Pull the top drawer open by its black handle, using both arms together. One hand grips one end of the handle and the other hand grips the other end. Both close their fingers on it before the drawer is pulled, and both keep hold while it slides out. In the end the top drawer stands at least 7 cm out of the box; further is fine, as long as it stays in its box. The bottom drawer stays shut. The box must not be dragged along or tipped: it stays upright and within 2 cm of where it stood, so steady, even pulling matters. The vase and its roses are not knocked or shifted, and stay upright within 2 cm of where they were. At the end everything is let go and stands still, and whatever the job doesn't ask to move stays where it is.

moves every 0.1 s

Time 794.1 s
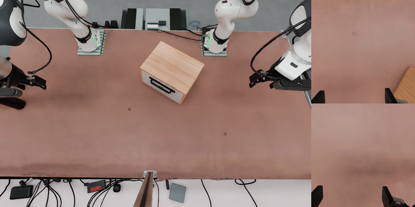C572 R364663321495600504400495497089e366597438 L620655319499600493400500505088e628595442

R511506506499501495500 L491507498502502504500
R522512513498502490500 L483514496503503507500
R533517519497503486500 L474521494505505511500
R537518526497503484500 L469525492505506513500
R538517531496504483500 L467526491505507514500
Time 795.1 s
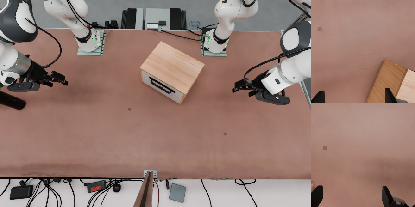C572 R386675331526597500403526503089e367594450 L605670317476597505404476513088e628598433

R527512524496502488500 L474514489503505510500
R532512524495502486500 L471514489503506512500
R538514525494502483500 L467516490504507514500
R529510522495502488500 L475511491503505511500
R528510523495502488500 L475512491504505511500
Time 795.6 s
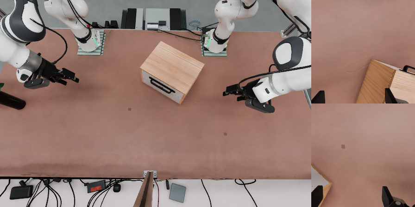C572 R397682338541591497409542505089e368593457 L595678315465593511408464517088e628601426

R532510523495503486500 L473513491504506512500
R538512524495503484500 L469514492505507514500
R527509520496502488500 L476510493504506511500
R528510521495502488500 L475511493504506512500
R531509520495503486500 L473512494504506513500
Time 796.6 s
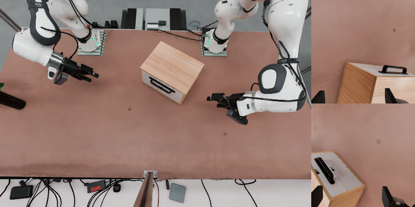C572 R422693349570570488430571507089e368593464 L577693314445579526423440522088e628610412

R526508517495503489500 L475509496504505512500
R526510516496503489500 L475510496504505513500
R530509515495504487500 L473510497505506514500
R536511515495504484500 L469511499505507515500
R526511512496503489500 L476507498504505512500
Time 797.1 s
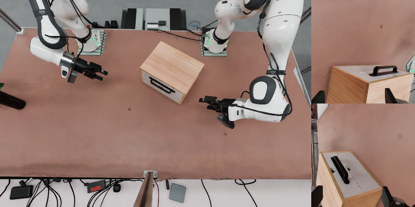C572 R434698356581556483444583507089e368593463 L567700315437570534433429523088e628616404

R527515511497502489500 L474509498504505513500
R532516508496503487500 L473509499504506514500
R538519509496503485500 L469510501505507516500
R530517509497502489500 L476507499504505513500
R532518508498501488500 L475508500504505514500
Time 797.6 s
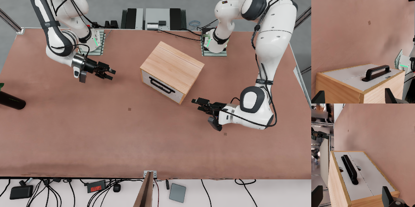C572 R444703360588543478457590506089e369593458 L558706317432561541443421523088e628623398

R536516506497502486500 L473508502505505514500
R542517507496503484500 L470509504505506516500
R532516506497502488500 L476505502504505513500
R533518506497502488500 L475506503504505514500
R536517503497502487500 L474506505505505515500
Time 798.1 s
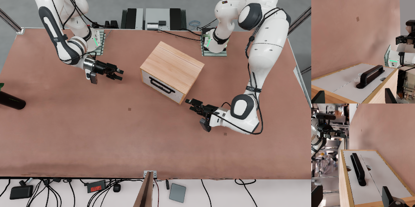C572 R457710363593526475475597505089e374596445 L549713320427548549456413521088e627633392

R542517502496503484500 L470507508505505516500
R533515500497502488500 L476504505504504513500
R535518497497502488500 L476505507504504513500
R535517493497503488500 L477503508504505513500
R536515492496503488500 L477502509504505514500
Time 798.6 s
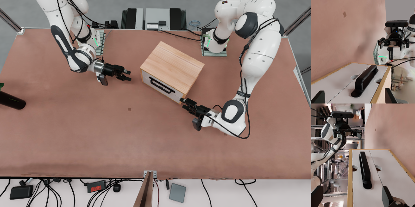C572 R469715365595509472491600503089e380601430 L540718325425536556469407518088e626641387

R534516494497503489500 L478502508504504513500
R527513494497502492500 L482500505503503510500
R523510493498502495500 L485499504502502508500
R519506492498502497500 L487496503501501506500
R517503493498501498500 L488494503500501504500
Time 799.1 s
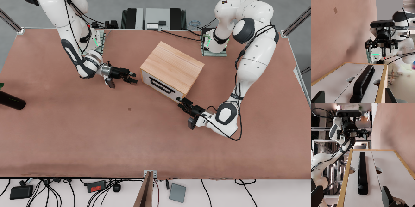C572 R477720364595501470499600502089e385608419 L535722328424528559476404515088e625646385

R516501495 L489494503500500504500
R515501496 L490494504499500503500
R514502496 L490496504499500503500
R514503496 L490497505500499503500
R513504496 L490497505
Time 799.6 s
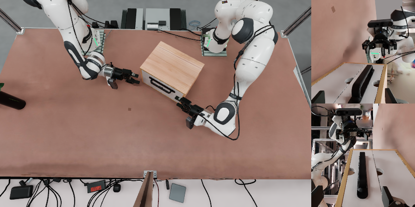C572 R480721363596500471500600501089e386610418 L534721329425527560477404515088e624647385

R511503497 L491497504500499503500
R508502497 L492497502
R506501498 L493496501
R505500498 L494496500499498502500
R505500498 L494496500499498502500
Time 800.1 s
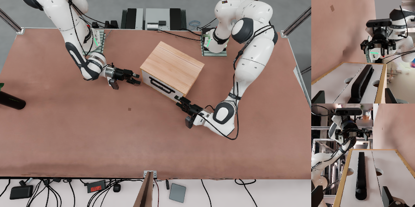C572 R482722362596500471500600501089e387611417 L533722330425527560478404515088e624646385

R505500498 L494496500
R504500499 L495496501
R503501499 L498497501
R502501499 L500497501
L502497501
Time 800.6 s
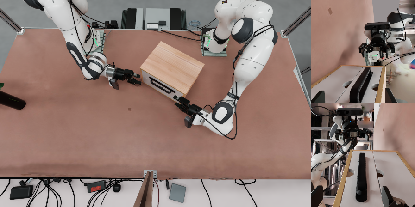C572 R483721362595499470501600500089e387611417 L531721330424526559479403515088e624646385

L502497501
L502497501
L502498501
hold
hold
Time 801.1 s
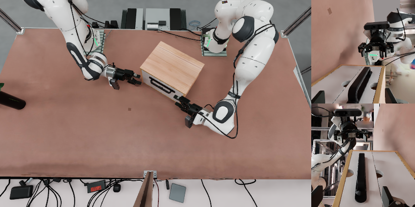C572 R483722362595500470500600500089e388611416 L532720330424526559479404516088e624645386

hold
hold
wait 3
R513503499 L496506510
R523506498 L493510519
R526507499500501500500 L492511522
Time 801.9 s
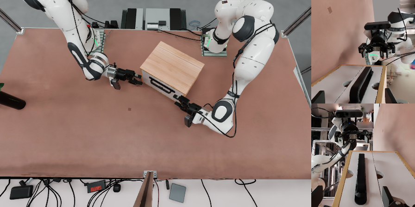C572 R485722362595500469500600500089e388612416 L531722332423526559479403516088e624644386

R528508498 L490509524500501500500
R525509497 L490506521
R521508495 L491505518
R517506494 L492504515
R512505495 L493503511
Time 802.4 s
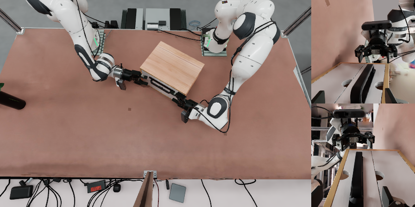C572 R495724361595500469500600500089e392615414 L527726339423525559480403515088e624642387

R510504495499500500460 L494502509499501499460
R509503496499500500460 L493501507499501499460
R509503496500500500460 L492501507499501499462
R510502496500500500476 L491502507499500499480
R510502496500500500491 L491502507
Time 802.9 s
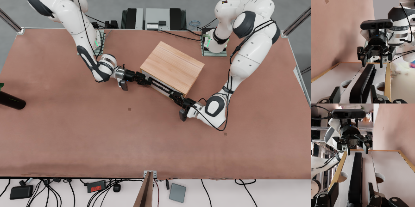C572 R498724360595500469500600500049e394616413 L525727342424525560480403515049e623641388

R507502497 L494501505
R504503497 L496500504
R502503498 L498499502
R501503498 L498499501
R500502498 L498499500
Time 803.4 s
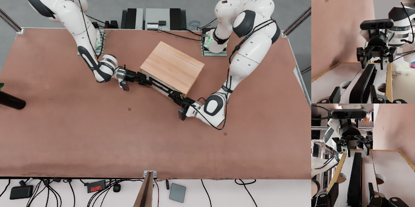C572 R499724360595500469500600500049e394617413 L524727343424525559480403516049e623640388

R500502498 L498499500
R500501499 L498499500
hold
hold
hold
hold
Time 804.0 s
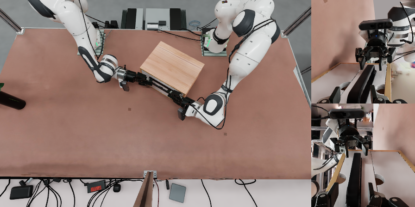C572 R500725360595500469500600500049e394617413 L523726343424526559480403516049e622640388

L502501500
hold
hold
hold
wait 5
R500500500500500500460 L500500500501501500460
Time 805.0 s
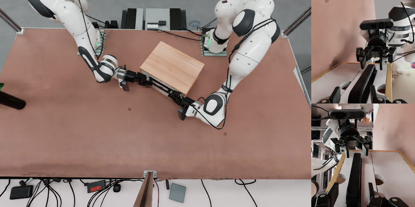C572 R499725359595500469500600500049e394617413 L524727343424526559479404516048e622639388

R500500500500500500460 L500500500501501500460
R500500500500500500460 L500500500501501500460
R500500500500500500467 L500500500501501500470
R500500500500500500480 L500500500500501500477
R500500500500500500480 L500500500500501500477
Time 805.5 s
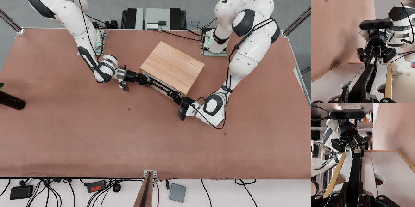C572 R499725359595500469500600500020e394617413 L524727343424526559479404516022e622639388

R500500500500500500480 L500500500500501500477
hold
hold
hold
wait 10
R498500497 L498500497
